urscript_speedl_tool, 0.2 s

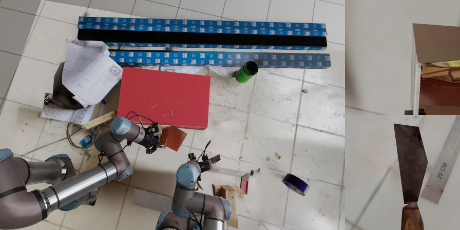R 127 1063 -63, 24 97 6, 26 -1 -97, 24. L -66 1079 38, 51 83 -24, 18 17 97, 5. Camera 1211, 0 98 18, 100 0 0

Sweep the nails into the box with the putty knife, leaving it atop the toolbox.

speedl(in_tool([0.003, -0.003, -0.003, 0.01, 0.00, 0.02]), a=5) # right
rq_move(255) # right
speedl(in_tool([0.000, 0.000, 0.000, 0.00, 0.00, 0.00]), a=5) # left
rq_move(255) # left
